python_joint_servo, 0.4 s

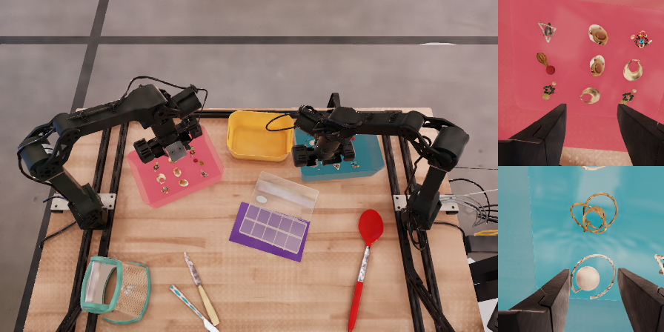R joints -34 105 63 -47 -1 47, 176 -197 39, 0 4 -100, 15 -99 -4, 32. L joints 37 94 73 -69 -1 96, 174 230 135, 2 -1 -100, -51 86 -1, 35. Camera -294 14 1052, 41 0 -91, 0 -100 0
right.servo_j([-0.594, 1.831, 1.101, -0.814, -0.020, 0.821])
right.gripper.move(0.032)
left.servo_j([0.639, 1.647, 1.281, -1.208, -0.014, 1.670])
left.gripper.move(0.035)

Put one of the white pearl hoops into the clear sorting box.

right.servo_j([-0.459, 1.715, 1.235, -1.069, -0.016, 0.972])
right.gripper.move(0.021)
left.servo_j([0.623, 1.889, 1.295, -0.978, -0.012, 1.320])
left.gripper.move(0.025)
